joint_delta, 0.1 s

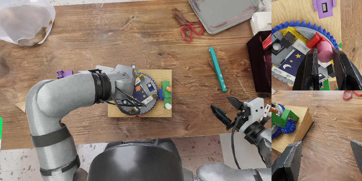R joints -35 -105 110 -14 102 -56 35, 199 -268 142, 76 46 -45, 39 -89 -25, 65. L joints -124 30 -116 -9 112 -50 22, 298 29 128, 28 -1 -96, 93 -25 28, 20. Camera 106 9 737, 24 -1 -97, -5 -100 0

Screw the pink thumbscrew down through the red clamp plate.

R500500500500500500500501 L407429292502509741511480
